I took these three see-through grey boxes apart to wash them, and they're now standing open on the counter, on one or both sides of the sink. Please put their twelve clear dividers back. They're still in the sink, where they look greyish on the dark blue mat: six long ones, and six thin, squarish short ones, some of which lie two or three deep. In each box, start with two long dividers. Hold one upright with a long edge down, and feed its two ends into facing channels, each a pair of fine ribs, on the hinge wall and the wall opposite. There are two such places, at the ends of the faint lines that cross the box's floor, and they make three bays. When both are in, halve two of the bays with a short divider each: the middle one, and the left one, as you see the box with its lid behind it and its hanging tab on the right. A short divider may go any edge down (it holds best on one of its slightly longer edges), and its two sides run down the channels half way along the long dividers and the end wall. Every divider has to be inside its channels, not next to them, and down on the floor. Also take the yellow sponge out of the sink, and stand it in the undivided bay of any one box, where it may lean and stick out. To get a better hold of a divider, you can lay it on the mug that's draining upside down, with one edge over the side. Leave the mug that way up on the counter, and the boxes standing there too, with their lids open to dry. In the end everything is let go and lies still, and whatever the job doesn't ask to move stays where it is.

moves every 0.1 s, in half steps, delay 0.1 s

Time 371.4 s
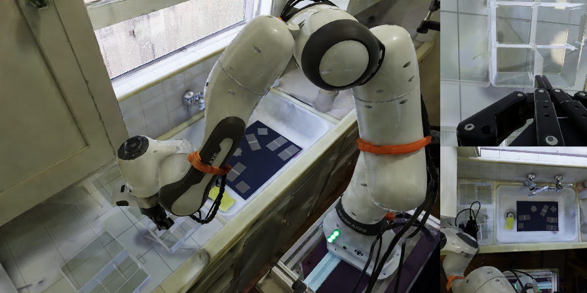C546 R455695352502600500576499435001e545555366

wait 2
R500502500
R500504500
R500506500
R500508500
R500510500
R498510500
R498506500
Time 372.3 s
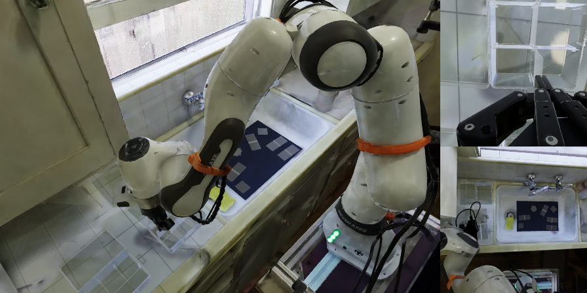C546 R455697352502600500576499435001e544556366

R498504498
hold
hold
hold
hold
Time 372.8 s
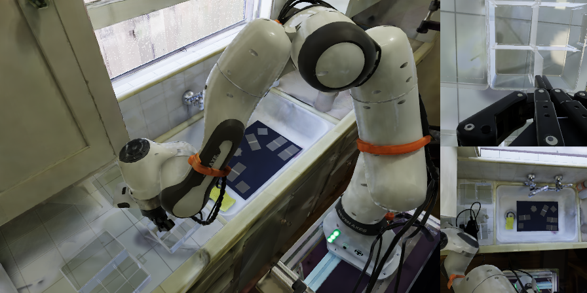C546 R455697352502600500576499435001e544556366

hold
hold
hold
R496500502
hold
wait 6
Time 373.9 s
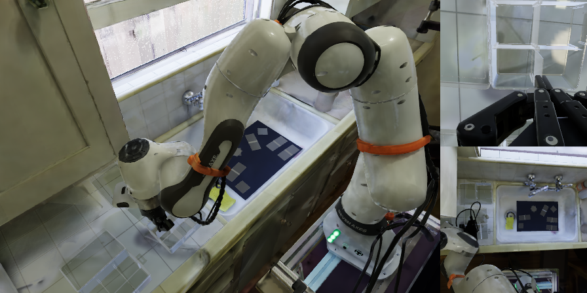C546 R455697352502600500575499434001e544556366

hold
hold
hold
R502498500
R504498500
R504498500
R504498500
hold
R504498500
R504498500
hold
R504498500
R504498500
R504498500
hold
R504498500
R504498500
R504498500
hold
hold
hold
hold
R502500500
R500502498
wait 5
R498504500
R498504500
R498504500
R498504500
R498504500
R498504500
R496504500
R496504500
R496504500
R496504500
R496504500
R496502500
R496502500
R494500500
R494500500
R494500500
R496500500
hold
hold
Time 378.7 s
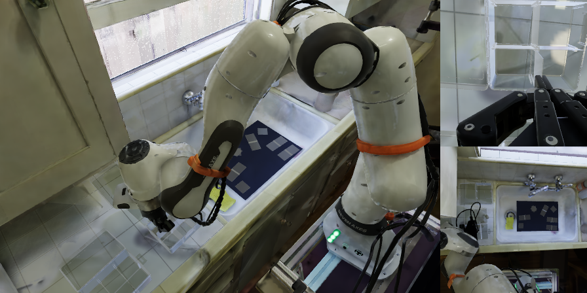C546 R455698352502600500576499435001e543557366

hold
R500502500
R500504502
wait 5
R500504500
R500510500
R502516500
R502520498
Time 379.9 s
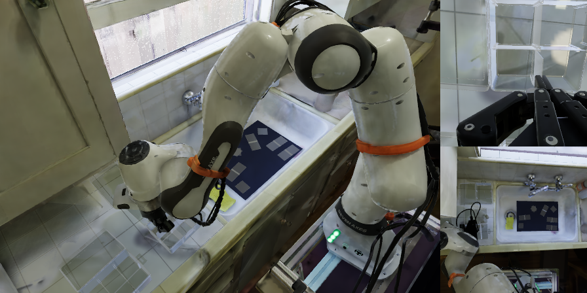C546 R455699352502600500576499435001e542558366

R500522498
R500522498
R500520500
R500520500
R498516500
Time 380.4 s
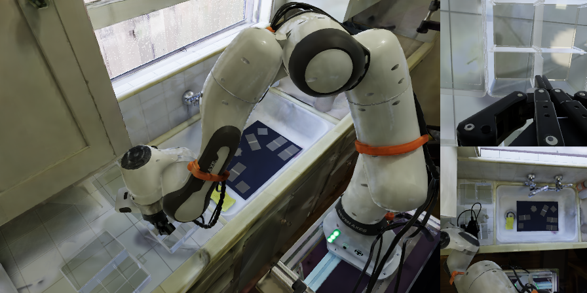C546 R455703352502600500576499435001e541559366

R498514500
R498512500
R498512500
R500508500
R500506500
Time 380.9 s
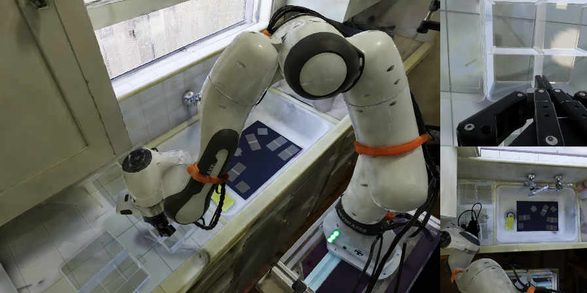C546 R455705352502600500576499435001e539561366

hold
hold
R500502500500500502517
R500502500500500502517
R502502500500500500515
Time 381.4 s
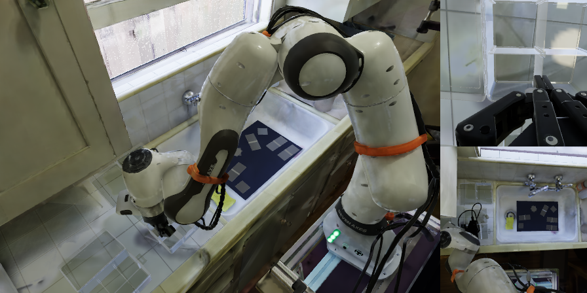C546 R455706352501600500576499435013e539561366

hold
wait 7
R502474500
R502450500
R508430504
R516416508500504498500
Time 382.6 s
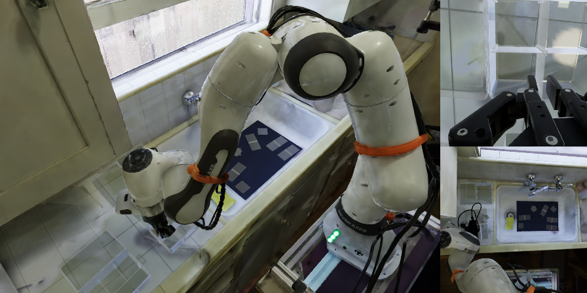C546 R454703352500600501576501435018e541559366

R543428525498514498540
R569446544498522498540
R583466552496524496539
R593478558496528498530
R593482558496532500520
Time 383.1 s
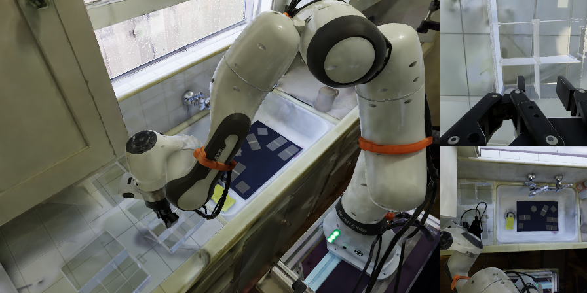C546 R460694360501600501568500427051e549553366

R593482560498534502510
R575484546498526502500
R573484548498528502500
R573484550498530502500
R579486558498534502500
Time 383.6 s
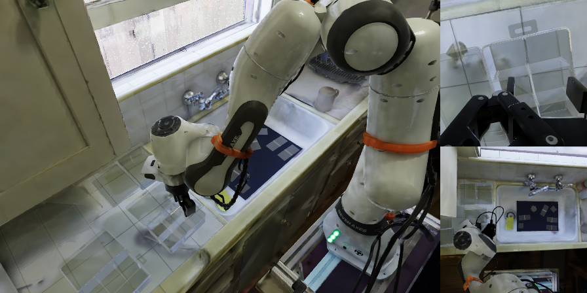C546 R472693369502600501555500417061e556548367

R563488547498526502500
R563492551500526504500
R563494555500530504500
R569498564500534504500
R555496549498526502500
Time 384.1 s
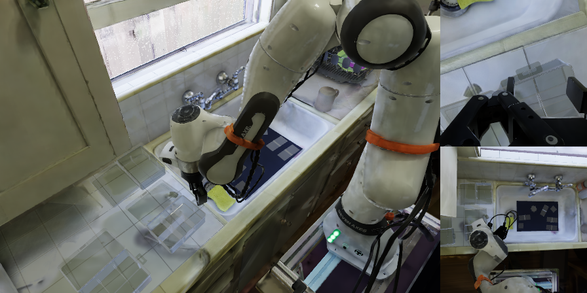C546 R483693381501600501538500407061e562545367

R553500553498526502500
R551502557498528504500
R554506569498534504500
R545504553500526504500
R545508557500526502500
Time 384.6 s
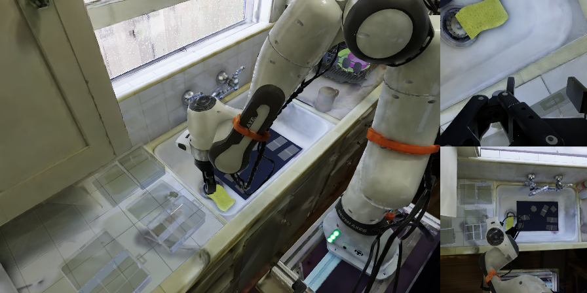C546 R492695393501600500521500402061e565544369

R541512561500528502500
R544518571500532502500
R535516557498526504500
R535522561498526504500
R533530563498528502500
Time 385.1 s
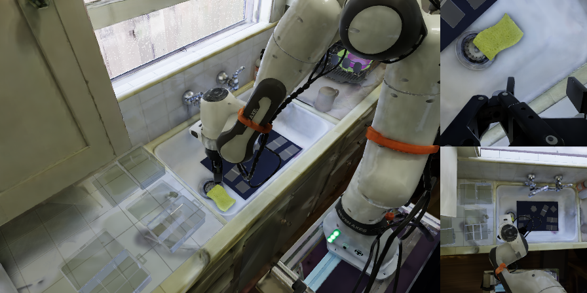C546 R498697404500600501505501400061e566544373

R534536573498532502500
R527532559498526502500
R527534565498528502500
R522534571498530502500
R524536581498532502500
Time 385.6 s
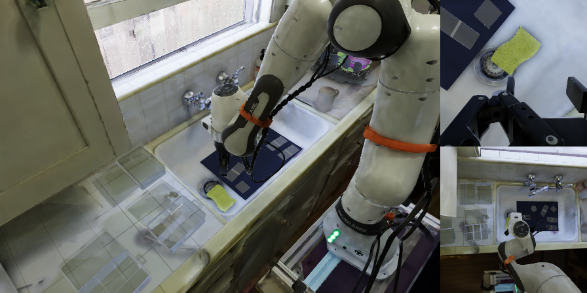C546 R505701415500600501490501400061e565546377

R518530566498526502500
R520534570498528502500
R520536572498530502500
R524540583498532502500
R518534568498526502500
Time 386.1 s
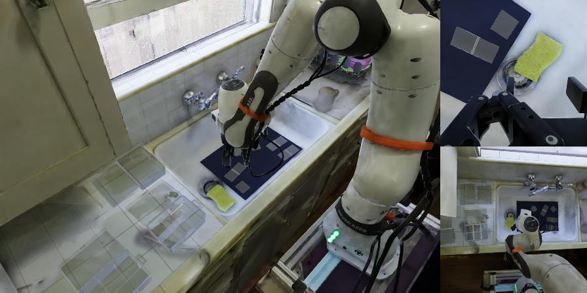C546 R511706429500600502471502404061e563549384

R520536572498526502500
R520538574498530502500
R524540583500532502500
R518536568500526502500
R520538570498528502500
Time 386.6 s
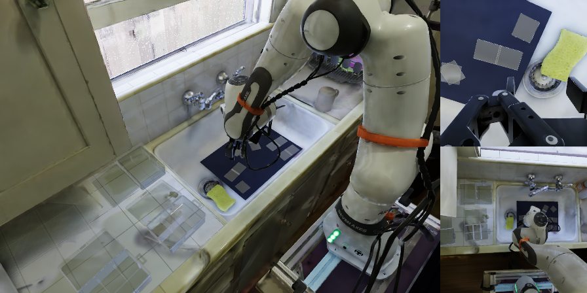C546 R516710441501600502457502410061e562553390

R522540575498530504500
R526542585498532504500
R520536570498526502500
R522538573500528502500
R522540575498530502500
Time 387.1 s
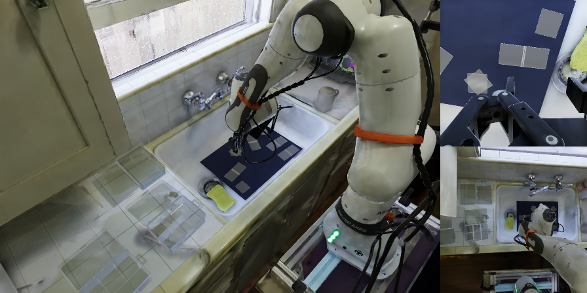C546 R522715455500600502441502419061e561559397

R526542581498532502500
R520538566498526502500
R524540571498528502500
R524542573496530502500
R528544581496534502500
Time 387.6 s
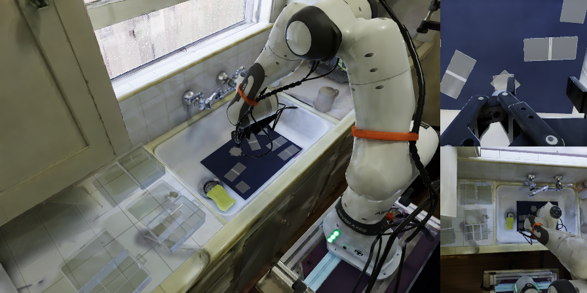C546 R527720468500600504428503430061e560564404

R523538565496526502500
R526540567494528500500
R526542569494530500500
R528544579494534502500
R523540565494526502500
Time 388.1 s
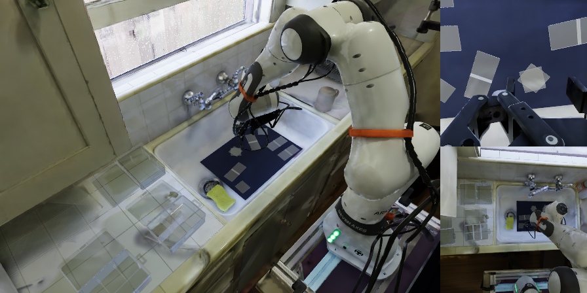C546 R532724481501600505417503444061e560571410

R524544567494526502500
R526546571494530502500
R528550579494534502500
R523542563494526502500
R521554560496524502500
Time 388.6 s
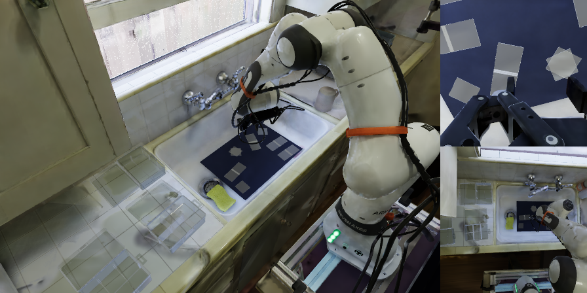C546 R537728492502600505410504457061e561578415

R519562552496522504500
R517566550494522504500
R513556536494518504500
R509556528494514502500
R504552518494510502500
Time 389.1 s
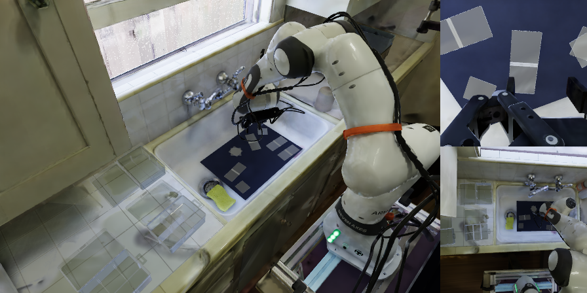C546 R541736502502600505405504469061e561588420

R500550510494508504500
R500548506494506504500
R502544506494506504500
R504540506494506504500
R502538506494506504500
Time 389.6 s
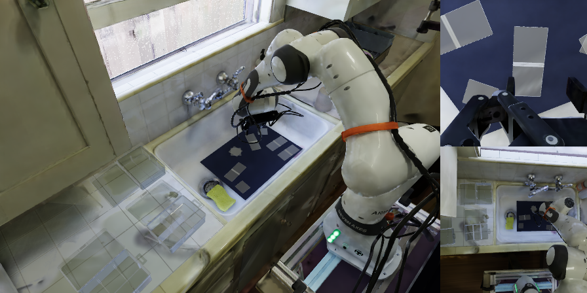C546 R542742504503600505405504470061e561593422

R502536504494506504500
R502536502494506504500
R502530500494506504500
R502524498494504504500
R502520498494504504500
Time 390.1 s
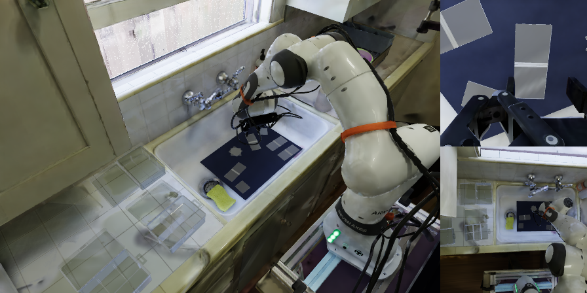C546 R542745505503600505404504472061e560596423

R502516496494504504500
R502516496494504504500
R502516494494504504500
R502514496494504504500
R498512498
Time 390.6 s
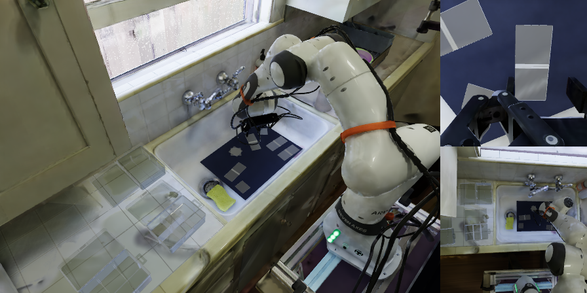C546 R542746505502600503404503473061e561598424

R496506498
R496502500
hold
hold
hold
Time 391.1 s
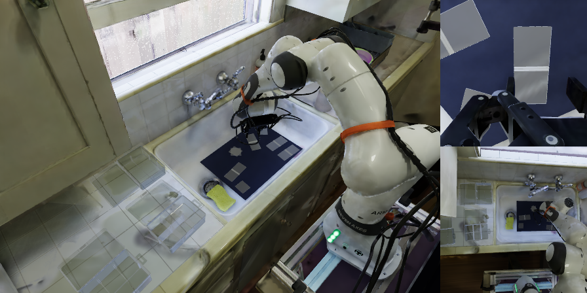C546 R542747505501600502403502474061e562599425

hold
hold
hold
hold
hold
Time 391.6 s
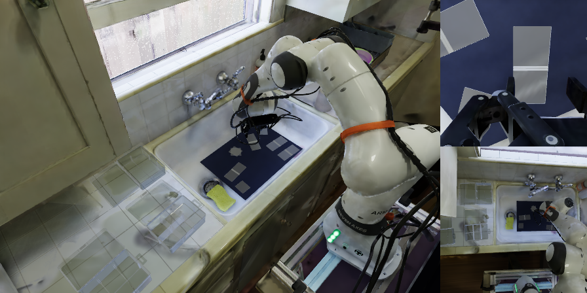C546 R542747505501600502404501474061e562599425

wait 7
R506514496500500500495
R510532492500500500495
R510532494
R508540494
R504542498
R500538504
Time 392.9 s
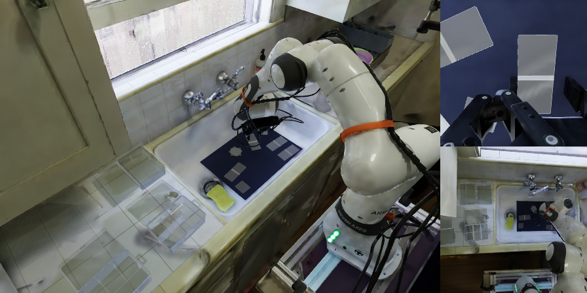C546 R544750502502600500404502474056e562600425

R496536510506500502500
R494534514506500502500
R492534516506500502500
R490528518506500502500
R490526518506500504500
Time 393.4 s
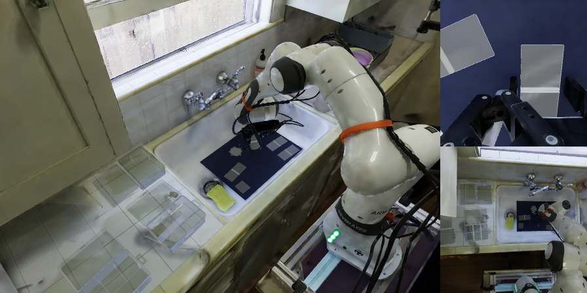C546 R545755501502600500404502473056e562603426

R490526518506500504500
R490526518506500504500
R492526518506500502500
R492522518506500502500
R492520518506500502500
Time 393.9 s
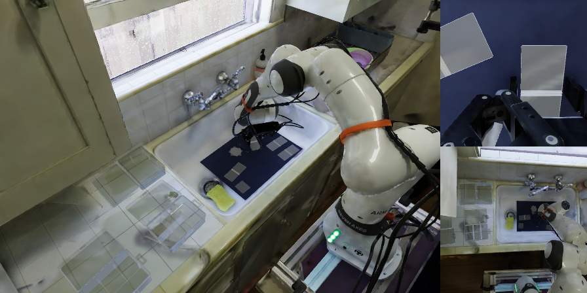C546 R545757501502600499404502473056e562606426

R492516516506500502500
R492514516506500502500
R492512516506500502500
R492512516506500502500
R492512512
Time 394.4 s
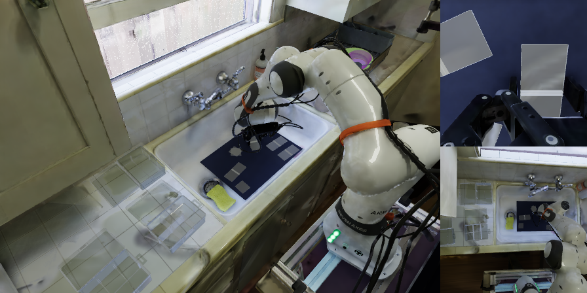C546 R544758502502600501404502473056e562607426

R494510508
R496506504
R500500500
hold
R500498500
R500496498
R500494498
R502494496
R502492496
R502490494
R502490494
R502490494500500500460
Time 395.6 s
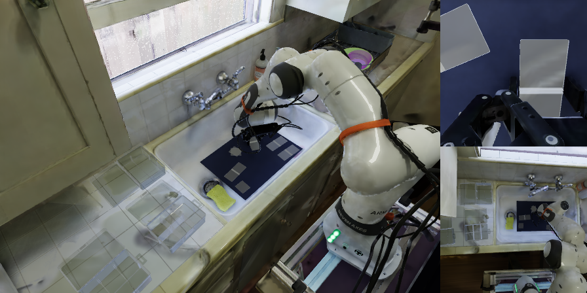C546 R544759503501600502404502473056e562608426

R502490494500500500460
R500492494500500500460
R498494490500498500460
R498494490498498500460
R502494490498500500460
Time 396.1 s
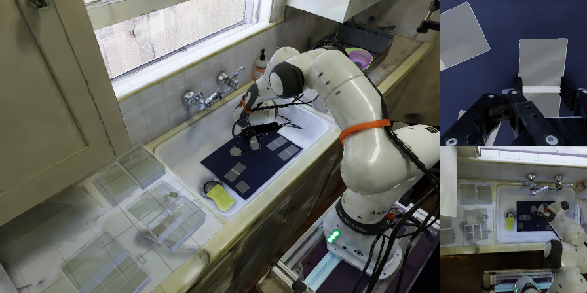C546 R544758503501600502404502474046e562607426

R502494490
R502494490
R502494492
R502494494
R502494498
R502494502
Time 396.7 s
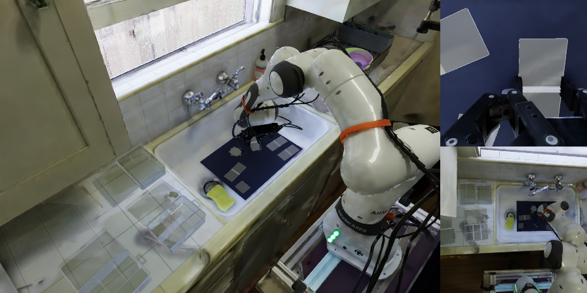C546 R544758502501600501404501473046e562607426

R502494504
R502496504
hold
hold
hold
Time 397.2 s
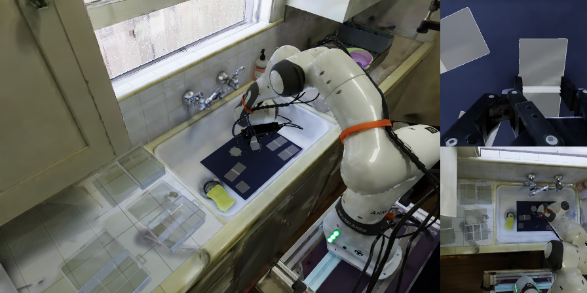C546 R544757502501600502404501474046e563603426

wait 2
R508466500500502498490
R514430500500506498490
R534394503500518498490
R552370501498528500490
R572358500498542500490
R584356496498550500490
R592358492498556500490
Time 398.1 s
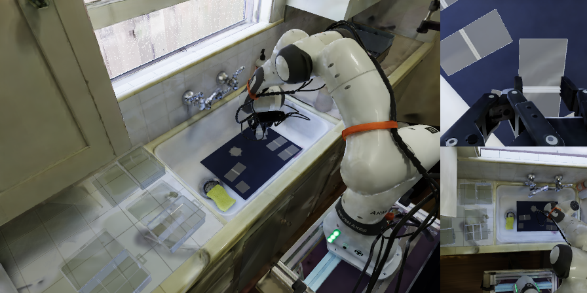C546 R554737506501600502401501488046e566590423

R594362490498556500490
R592364492498558500490
R588366494498558500490
R588368496498558500490
R586370498500558500490
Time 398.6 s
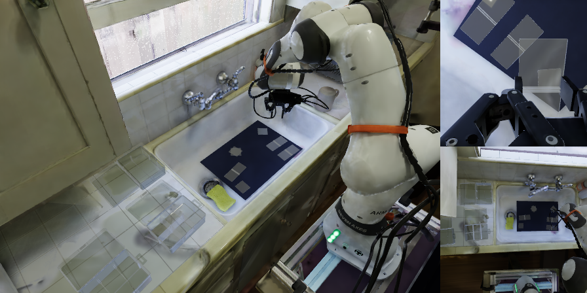C546 R570715507501600500402501518046e571574417

R592378502500558500490
R596386504500558500490
R590408506500554500490
R586426508502548500490
R578442510502544500490
